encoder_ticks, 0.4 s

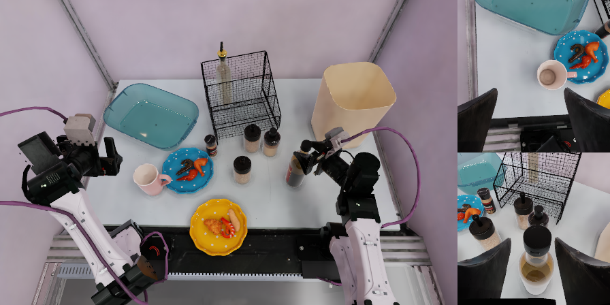R joints -5 28 24 -2 -40 -4, 243 -217 230, 81 58 -7, 58 -82 -1, 56. L joints 38 47 72 -70 33 28, 186 354 290, 81 -7 -58, -8 -100 1, 86. Camera -198 -23 943, 52 4 -86, 1 -100 -4
1990,2368,2317,2026,1594,1998,56,2479,2584,2865,1250,2420,2363,86

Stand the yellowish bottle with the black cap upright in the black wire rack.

1996,2374,2313,2060,1615,2018,52,2479,2584,2865,1250,2420,2363,86
